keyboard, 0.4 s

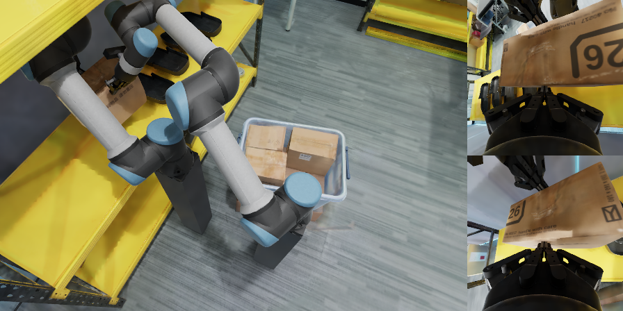R -459 795 746, -64 77 -1, 51 43 75, 1. L -608 799 841, 55 83 8, -52 42 -75, 1. Camera 1076, 0 87 50, 100 0 0

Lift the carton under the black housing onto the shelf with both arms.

R> a40 f17 s73 i1 q9 j2 x1 L> a50 f15 s102 i1 q11 j3 x1
